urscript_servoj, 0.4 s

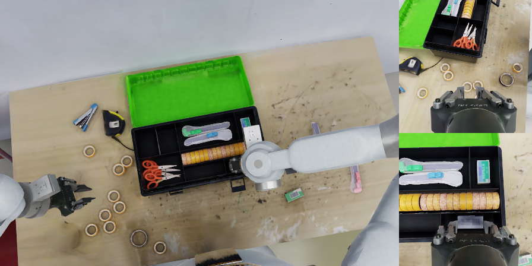R joints 7 46 -89 118 135 1 63, 327 -147 85, 21 0 -98, -3 -100 0, 51. L joints -57 3 124 -116 -29 21 46, 307 273 177, 10 -44 -89, -98 -20 0, 23. Camera 95 28 1340, 26 -5 -96, -19 -98 0
servoj([0.1217, 0.8032, -1.5475, 2.0639, 2.3521, 0.0171, 1.0915]) # right
rq_move(126) # right
servoj([-0.9872, 0.0449, 2.1617, -2.0306, -0.5060, 0.3720, 0.8027]) # left
rq_move(196) # left

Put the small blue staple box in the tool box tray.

servoj([0.1186, 0.8078, -1.5507, 2.0622, 2.3506, 0.0223, 1.0906]) # right
rq_move(89) # right
rq_move(199) # left
